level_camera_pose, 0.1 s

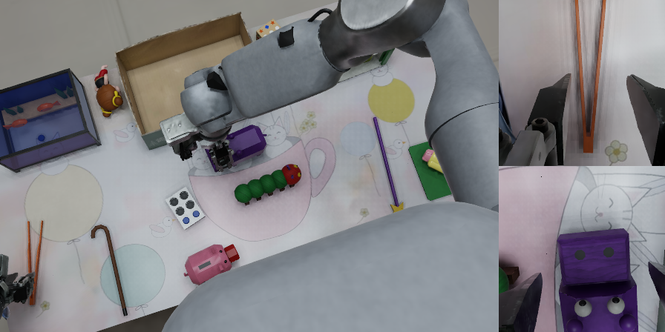R -74 1126 291, -5 100 -3, -42 1 91, 68. L -461 1154 36, -1 94 35, 100 -1 6, 35. Camera 1221, 0 97 22, 100 0 0
R481781323495600497458501591068 L385789259499594535600499506035

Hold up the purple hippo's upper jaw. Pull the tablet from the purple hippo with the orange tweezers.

R481784323496600497457500590068 L384791260499594535600499506034
